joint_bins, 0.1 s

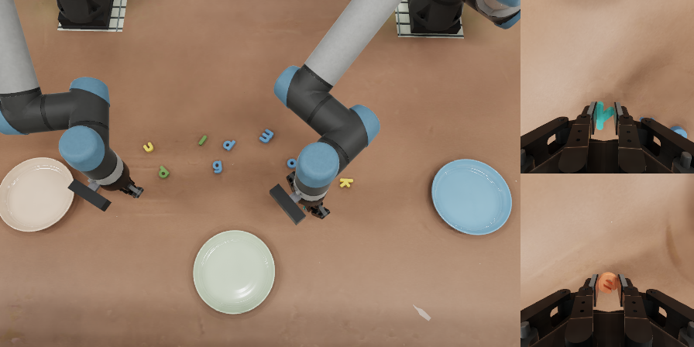R joints -172 -58 100 -131 -90 38, 588 -306 51, -1 0 -100, -50 -87 0, 22. L joints -223 -49 81 -122 -90 6, 611 139 52, 0 1 -100, -76 -65 0, 20. Camera 876 51 1055, -32 -3 -95, -3 100 -2

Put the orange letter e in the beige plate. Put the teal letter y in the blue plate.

128 128 128 128 128 128 1 128 128 128 128 128 128 1
